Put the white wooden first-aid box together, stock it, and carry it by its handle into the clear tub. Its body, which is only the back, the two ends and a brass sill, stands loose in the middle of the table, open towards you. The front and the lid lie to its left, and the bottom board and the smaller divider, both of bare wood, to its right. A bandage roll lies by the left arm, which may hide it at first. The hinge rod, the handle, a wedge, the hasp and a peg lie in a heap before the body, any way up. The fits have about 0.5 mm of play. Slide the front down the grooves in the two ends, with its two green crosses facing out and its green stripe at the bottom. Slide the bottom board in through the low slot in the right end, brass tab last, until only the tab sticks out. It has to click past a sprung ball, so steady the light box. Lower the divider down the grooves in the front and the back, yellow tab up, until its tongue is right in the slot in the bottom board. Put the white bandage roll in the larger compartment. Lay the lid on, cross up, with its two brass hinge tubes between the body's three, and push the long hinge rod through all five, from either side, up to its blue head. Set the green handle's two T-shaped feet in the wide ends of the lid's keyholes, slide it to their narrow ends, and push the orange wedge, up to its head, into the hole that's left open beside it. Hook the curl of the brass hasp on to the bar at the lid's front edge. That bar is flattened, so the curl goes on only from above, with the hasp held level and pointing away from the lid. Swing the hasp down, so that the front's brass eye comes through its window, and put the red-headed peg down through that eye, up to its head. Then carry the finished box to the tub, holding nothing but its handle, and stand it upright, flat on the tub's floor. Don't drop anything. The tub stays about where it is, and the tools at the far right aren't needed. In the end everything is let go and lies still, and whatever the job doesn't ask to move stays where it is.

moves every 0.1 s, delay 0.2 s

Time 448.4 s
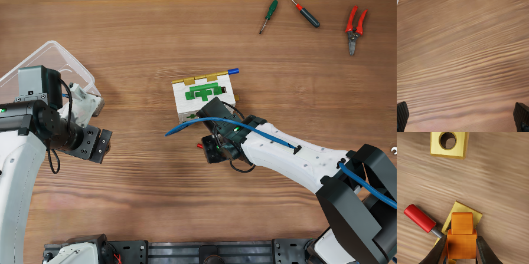C572 R514695301484597516595511530021 L442661295504598517596501471086

R501487499
R500480500
R500478503502504501500
R498475509504507502500
R501473512505513502500
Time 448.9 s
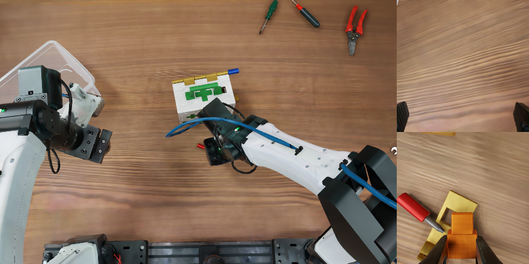C572 R517695298487598512595509530021 L442661295504598517596501471086

R505472514506519502500
R508472518508524501500
R511473519509527500500
R513477518508528500500
